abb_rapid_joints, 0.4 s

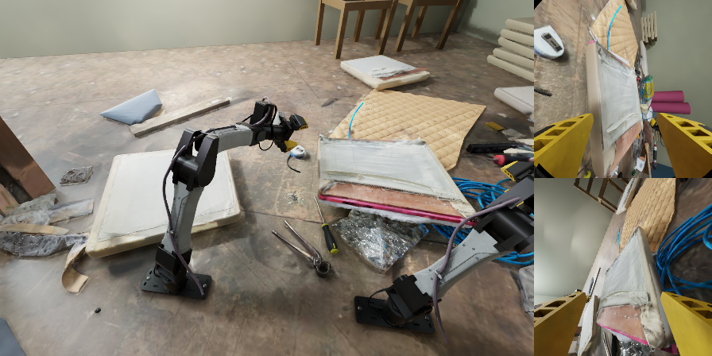R joints -65 117 107 -66 -72 -15, 323 -625 250, 89 34 -29, -6 -55 -83, 91. L joints -23 122 101 -2 33 -64, 523 -12 223, 49 -80 -33, -2 -39 92, 83. Camera -306 -6 756, 73 10 -68, 14 -99 0
T_ROB_R: MoveAbsJ [-64.8,117.1,107.4,-66.3,-72.2,-14.5], vmax, fine, tool0;
T_ROB_R: g_MoveTo 91.2;
T_ROB_L: MoveAbsJ [-23.2,122.4,101.3,-2.2,33.4,-64.3], vmax, fine, tool0;
T_ROB_L: g_MoveTo 82.6;

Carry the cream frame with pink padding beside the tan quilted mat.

T_ROB_R: MoveAbsJ [-64.9,118.6,106.2,-66.0,-71.8,-12.0], vmax, fine, tool0;
T_ROB_R: g_MoveTo 90.6;
T_ROB_L: MoveAbsJ [-23.3,123.3,101.0,-2.7,26.1,-67.1], vmax, fine, tool0;
T_ROB_L: g_MoveTo 82.4;
